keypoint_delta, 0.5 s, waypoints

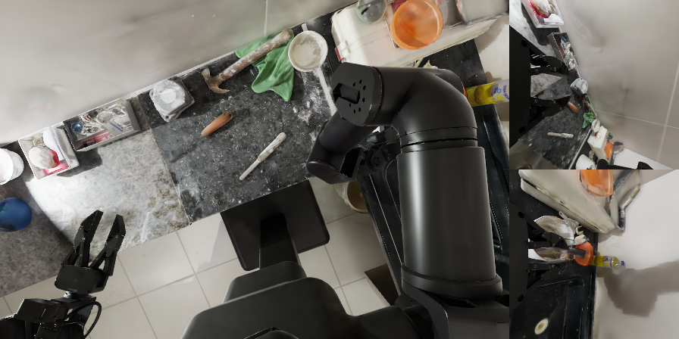R 424 762 47, 75 52 40, 46 0 -89, 24. L -358 590 -175, 19 45 87, 98 -1 -21, 43. Camera 880, -3 99 -10, 100 3 0

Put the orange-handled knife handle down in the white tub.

R430390482432564495461559468 L500500500505500499496500501
